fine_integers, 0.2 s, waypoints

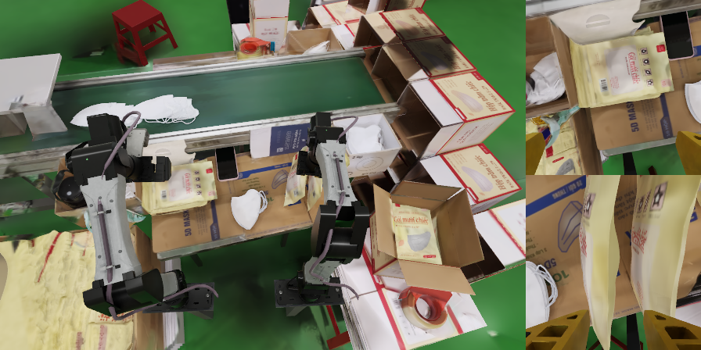R 334 -220 172, 19 2 -98, -17 -98 -5, 36. L 276 250 309, 47 2 -88, 0 -100 -2, 94. Camera -134 -38 957, 51 -3 -86, -4 -100 1
33391,-21999,17202,-30798,2774,-2878,3632,27623,24970,30913,-30305,58,-7593,9400

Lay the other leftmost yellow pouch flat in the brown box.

33298,-21493,17867,-31356,3842,-3613,3736,27630,24967,30935,-30300,66,-7609,9400
